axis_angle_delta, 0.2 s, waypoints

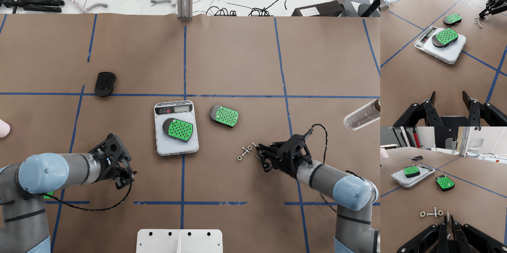R 383 -276 21, 53 45 -71, 65 -76 0, 13. L 320 173 56, 22 -30 -93, -81 -58 0, 71. Camera 192 -21 786, 33 -1 -94, 0 -100 1

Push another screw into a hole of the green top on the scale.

right position: 0.4 0.3 -0.5; rotation: 0.60 -0.79 0.09 0.2; gripper: 1.3
left position: 0.0 0.0 0.0; rotation: -0.67 -0.64 0.37 0.1; gripper: 7.1
